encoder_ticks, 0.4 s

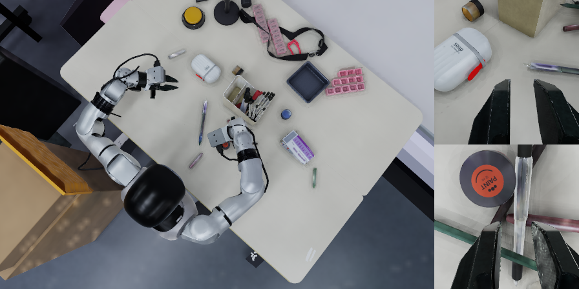R joints -88 -27 87 27 3 -8 74, 295 -23 38, -9 3 -100, 50 87 -2, 20. L joints -9 71 9 -1 -43 27 -57, 299 226 133, 55 -66 -51, -77 -64 1, 16. Camera 138 -98 1328, 8 8 -99, 63 -77 -1
1046,1739,3033,2356,2077,1960,2885,20,1946,2853,2155,2034,1559,2353,1394,16

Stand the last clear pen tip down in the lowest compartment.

1071,1754,3046,2380,2059,1946,2853,22,1946,2853,2155,2034,1559,2353,1394,16
